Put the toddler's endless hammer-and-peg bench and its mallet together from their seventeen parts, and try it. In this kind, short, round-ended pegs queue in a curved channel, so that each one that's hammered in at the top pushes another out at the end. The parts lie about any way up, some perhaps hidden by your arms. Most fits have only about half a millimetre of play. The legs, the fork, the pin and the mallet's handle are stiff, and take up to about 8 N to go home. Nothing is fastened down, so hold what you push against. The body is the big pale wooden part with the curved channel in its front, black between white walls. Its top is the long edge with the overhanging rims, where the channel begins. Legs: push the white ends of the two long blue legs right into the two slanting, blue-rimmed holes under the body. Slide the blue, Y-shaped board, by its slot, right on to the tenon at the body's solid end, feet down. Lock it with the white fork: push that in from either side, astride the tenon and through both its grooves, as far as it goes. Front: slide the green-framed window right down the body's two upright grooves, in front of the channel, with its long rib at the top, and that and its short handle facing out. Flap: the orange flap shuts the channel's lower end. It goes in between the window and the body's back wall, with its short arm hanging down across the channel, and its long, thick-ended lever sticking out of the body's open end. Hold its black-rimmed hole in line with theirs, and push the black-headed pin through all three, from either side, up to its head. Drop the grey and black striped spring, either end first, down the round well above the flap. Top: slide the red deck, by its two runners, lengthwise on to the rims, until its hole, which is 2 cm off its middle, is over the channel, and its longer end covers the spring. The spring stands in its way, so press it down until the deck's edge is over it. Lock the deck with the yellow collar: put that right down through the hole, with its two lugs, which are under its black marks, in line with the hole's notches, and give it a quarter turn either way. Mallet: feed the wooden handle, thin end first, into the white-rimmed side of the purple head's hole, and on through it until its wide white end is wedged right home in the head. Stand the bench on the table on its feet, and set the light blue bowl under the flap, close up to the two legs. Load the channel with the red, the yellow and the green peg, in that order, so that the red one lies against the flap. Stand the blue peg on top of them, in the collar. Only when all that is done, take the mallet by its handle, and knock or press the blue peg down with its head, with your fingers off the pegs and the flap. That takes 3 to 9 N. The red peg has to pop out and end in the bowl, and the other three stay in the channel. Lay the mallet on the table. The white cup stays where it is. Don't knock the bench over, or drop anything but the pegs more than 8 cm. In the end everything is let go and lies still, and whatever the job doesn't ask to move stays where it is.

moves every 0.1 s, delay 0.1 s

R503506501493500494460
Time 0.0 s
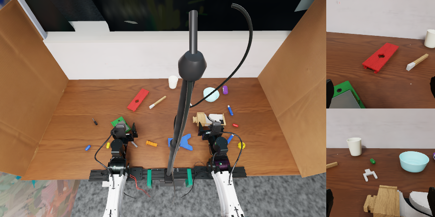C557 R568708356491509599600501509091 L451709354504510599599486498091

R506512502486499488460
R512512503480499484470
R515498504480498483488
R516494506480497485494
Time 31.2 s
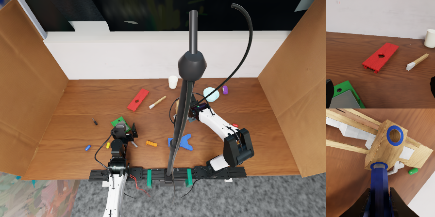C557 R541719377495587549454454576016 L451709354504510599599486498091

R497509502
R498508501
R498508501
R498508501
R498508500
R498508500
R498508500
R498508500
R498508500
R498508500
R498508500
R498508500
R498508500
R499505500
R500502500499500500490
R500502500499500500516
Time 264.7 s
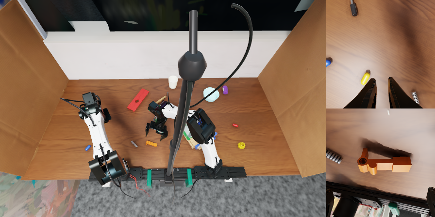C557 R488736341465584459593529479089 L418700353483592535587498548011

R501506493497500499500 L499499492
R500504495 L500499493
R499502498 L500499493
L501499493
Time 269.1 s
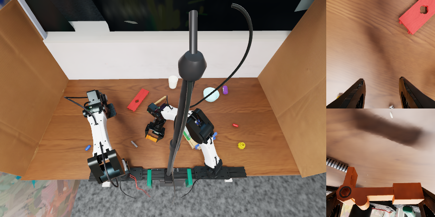C557 R483735347454581464585530458071 L433697371506583556593475527032

R495423571501530522490 L567472551516521479500
R502420567501527523490 L571471544515522479500
R506416565502526523490 L573470539514523478500
R513413562502524524490 L577470531512524478500
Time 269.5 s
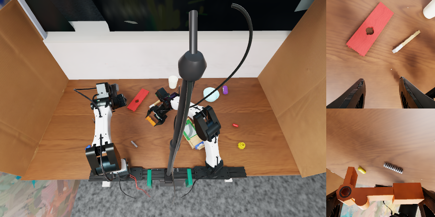C557 R483720369432571484562545435071 L452690386533568565590456500032

R518411559502522523490 L578469526511526478500
R525409554503520523490 L579469518510527479500
R529408550505518523490 L579469513509527479500
R532410541506516522490 L574471505507526481500
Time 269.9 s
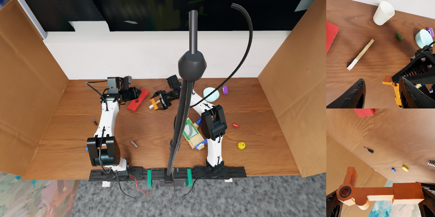C557 R490702389418558505534555424071 L475683394561551560577442472032

R533413535507513520490 L568473501506525483500
R530422526508510516490 L556477499505521487500
R528429521511507513490 L547481499506518491500
R519444510510503510490 L531486500504512494500
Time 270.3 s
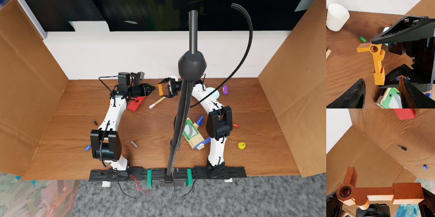C557 R499686402413546520515562423071 L493677394578539548561436453032

R511454503509501507490 L519490501503507496500
R505461498507499506490 L511491503502504497500
R504463497507498505490 L509492503502504498500
R504463497508498505490 L509493503501504498500
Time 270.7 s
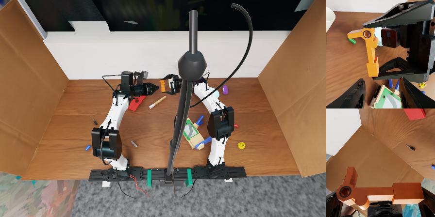C557 R501684403413544522512563423071 L495676394581537546558435450032

R504464497508498505490 L509493503501503498500
R504471497506499504490 L507496501501503498500
R503480498504499503490 L504497501
R502491500 L502498501
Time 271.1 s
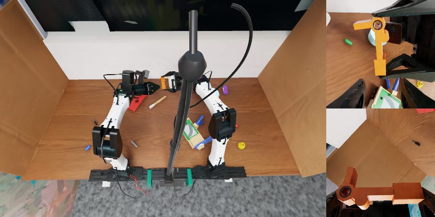C557 R502675402411538524510568427071 L497675394583535544555435448032

hold
R500503501
R500503501
R500503501
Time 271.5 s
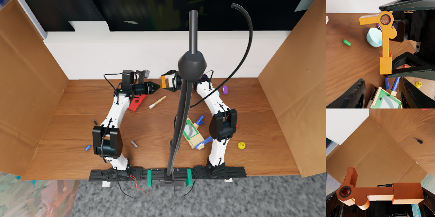C557 R502674402410538524510568428071 L497675394583534544555435447032

R500503501
R500503501
R500503501
R500503501
R500503501
R500503501
R500503501 L508501504500499501500
R500503501 L516502508500498501500
R500503501 L521505511
R500503501 L519509513499497501500
R500503501 L514511514499496501500
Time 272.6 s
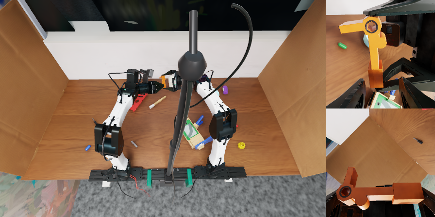C557 R502674402410538524510568428071 L505675396584533543553436445032

R500503501 L512510513499496501500
R500503501 L505506509499496501500
R499502500 L501505506499497502500
R499502500 L499504504499497502500
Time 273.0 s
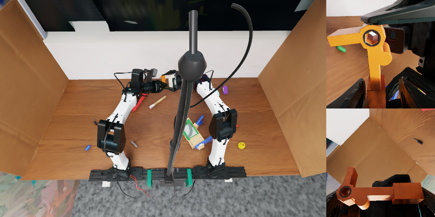C557 R502674403411538524510568428071 L508677399583533544554436446032

R499502500 L499504503
R499502500 L498504502
R499502500 L498504502
R499502500 L498503502
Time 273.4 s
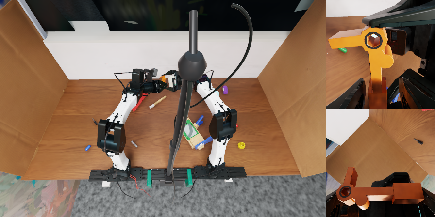C557 R502674403411538524509568428071 L508677400583534545555436447032

R499502500 L499503501
R499502500 L499502500
hold
L500501500499500500468
